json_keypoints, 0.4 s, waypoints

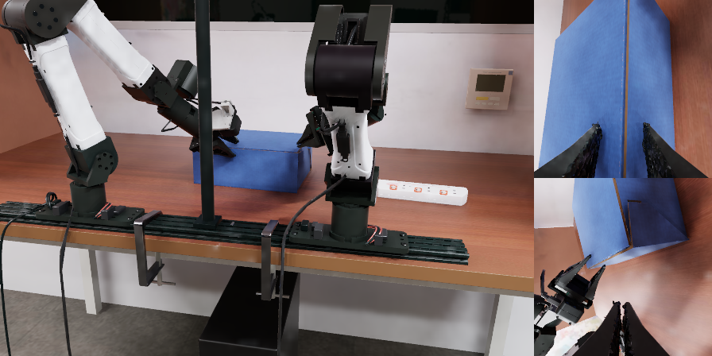R 205 -138 135, 46 73 -51, -26 -43 -86, 0. L 272 40 99, 51 -61 -61, -74 5 -67, 32. Camera -749 -257 367, 93 19 -31, 20 -98 1
{"right": {"points": [149.8, -225.6, 195.9, 207.6, -133.7, 143.8, 202.3, -142.3, 126.5]}, "left": {"points": [211.4, 112.9, 172.2, 252.8, 40.8, 81.8, 291.8, 38.3, 116.8]}}

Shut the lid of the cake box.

{"right": {"points": [149.8, -225.5, 195.9, 207.7, -134.0, 143.3, 202.3, -142.7, 126.1]}, "left": {"points": [211.6, 114.4, 169.5, 254.0, 42.4, 80.8, 286.2, 40.0, 108.2]}}
